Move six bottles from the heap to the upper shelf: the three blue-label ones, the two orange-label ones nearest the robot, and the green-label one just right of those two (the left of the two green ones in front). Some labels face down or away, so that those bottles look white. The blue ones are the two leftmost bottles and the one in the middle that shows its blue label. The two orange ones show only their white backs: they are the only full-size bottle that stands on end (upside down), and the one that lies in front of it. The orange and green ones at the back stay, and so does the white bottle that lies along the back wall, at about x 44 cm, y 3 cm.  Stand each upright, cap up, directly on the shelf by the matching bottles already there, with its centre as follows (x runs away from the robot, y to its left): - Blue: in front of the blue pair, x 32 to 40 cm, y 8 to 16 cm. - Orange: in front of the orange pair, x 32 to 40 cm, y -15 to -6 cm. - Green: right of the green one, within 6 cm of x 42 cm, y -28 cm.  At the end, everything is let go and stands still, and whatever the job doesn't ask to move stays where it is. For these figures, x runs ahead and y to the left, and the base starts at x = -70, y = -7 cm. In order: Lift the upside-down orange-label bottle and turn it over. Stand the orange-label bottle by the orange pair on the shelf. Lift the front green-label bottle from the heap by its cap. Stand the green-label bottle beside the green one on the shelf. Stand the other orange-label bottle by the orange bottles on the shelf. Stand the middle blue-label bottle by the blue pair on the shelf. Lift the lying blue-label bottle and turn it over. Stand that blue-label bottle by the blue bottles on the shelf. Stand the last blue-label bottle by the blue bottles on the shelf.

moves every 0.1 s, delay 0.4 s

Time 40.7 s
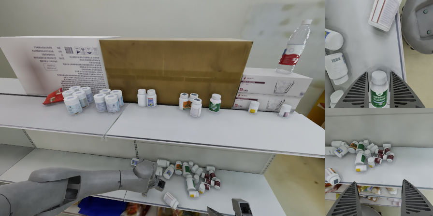C531 R570684326498574567600502500119e555594190 L476710361491596526470522407059e429579302 E500530

L498499501
hold
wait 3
L500500500500500500460
L500500500500500500460
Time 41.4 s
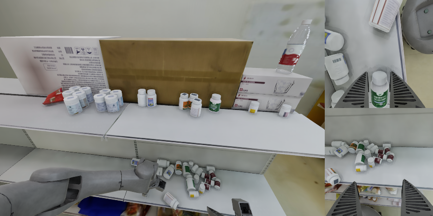C531 R570684326498574567600502500119e555594190 L476710361490596527470523407059e430579302 E500530

L500500500500500500461
L500500500500500500464
L500500500500500500464
L500500500500500500464
L499490497
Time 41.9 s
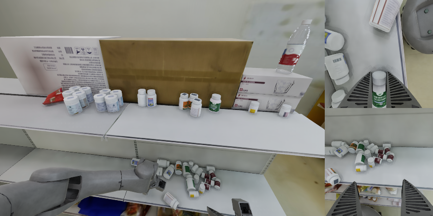C531 R570684326498574567600502500119e555594190 L476710361490596527470523407037e429579302 E500530

L498479494
L504466486500501497490
L512457479501502492490
L522455470501503486490
L529456465499504482490
